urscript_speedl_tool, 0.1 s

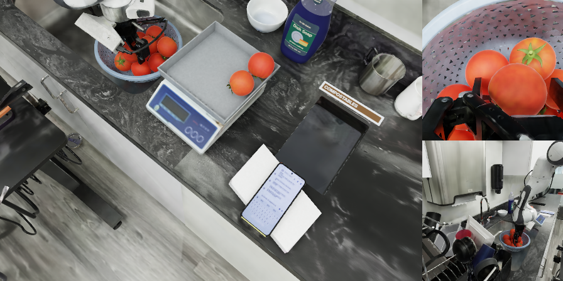R -197 746 620, 0 100 0, -78 0 62, 78. Camera 672, 5 91 41, 100 -6 0

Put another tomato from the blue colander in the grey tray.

speedl(in_tool([0.000, 0.000, 0.000, 0.00, 0.00, 0.00]), a=5)
rq_move(40)
